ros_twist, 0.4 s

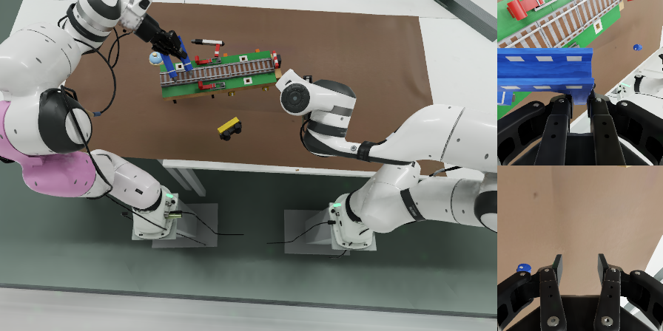R 329 -176 195, 50 -27 -82, 86 6 50, 45. L 448 276 235, -12 -67 -73, -18 -71 68, 17. Camera -195 18 1042, 30 1 -95, 5 -100 1

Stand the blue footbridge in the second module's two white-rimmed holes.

right_twist: {linear: {x: 0.000, y: 0.000, z: 0.000}, angular: {x: 0.00, y: 0.00, z: 0.00}}
right_gripper: {position: 0.045}
left_twist: {linear: {x: 0.009, y: -0.128, z: 0.002}, angular: {x: 0.00, y: -0.55, z: -0.45}}
left_gripper: {position: 0.000}
